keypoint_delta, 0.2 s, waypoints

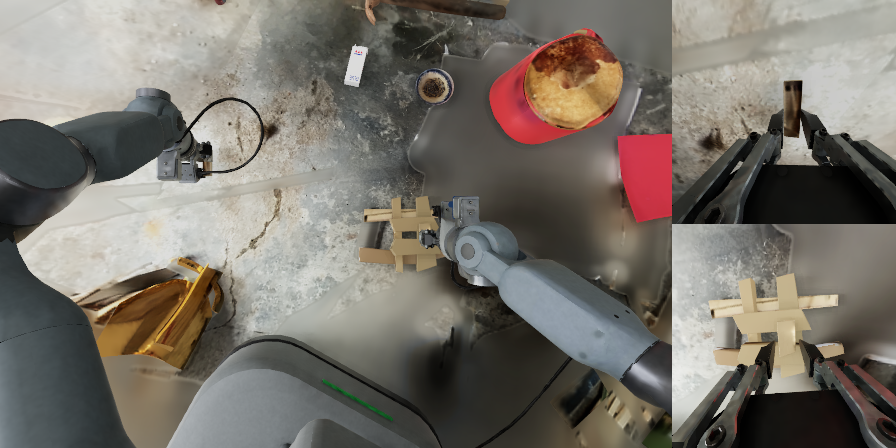R 225 938 21, -9 99 10, 100 8 2, 36. L -333 978 215, 0 100 0, -100 0 -1, 22. Camera 1011, 0 100 5, 100 0 0

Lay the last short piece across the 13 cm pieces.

R530469485464496500532503501 L506468497523500499479500499
